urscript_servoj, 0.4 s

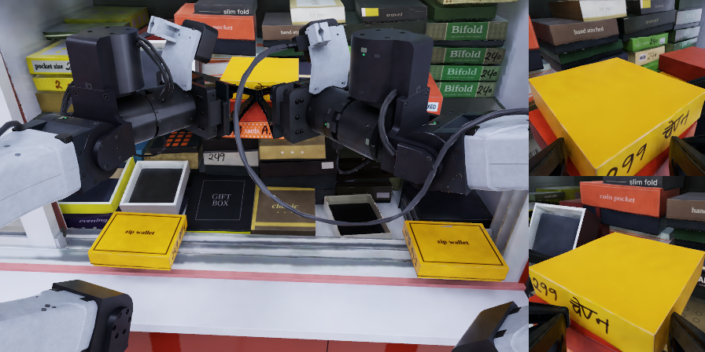R joints 50 56 38 15 11 0, 260 25 305, 78 62 -6, 62 -79 1, 64. L joints -14 38 32 3 23 1, 266 95 304, 79 -61 -5, -61 -79 1, 64. Camera -277 -4 504, 85 9 -53, 10 -99 0
servoj([0.8690, 0.9798, 0.6597, 0.2576, 0.2004, 0.0004]) # right
rq_move(88) # right
servoj([-0.2425, 0.6638, 0.5517, 0.0580, 0.4087, 0.0144]) # left
rq_move(89) # left

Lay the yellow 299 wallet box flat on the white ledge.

servoj([0.8793, 0.9877, 0.6851, 0.2399, 0.1314, 0.0087]) # right
rq_move(109) # right
servoj([-0.2634, 0.6700, 0.5760, 0.0310, 0.4733, 0.0143]) # left
rq_move(111) # left
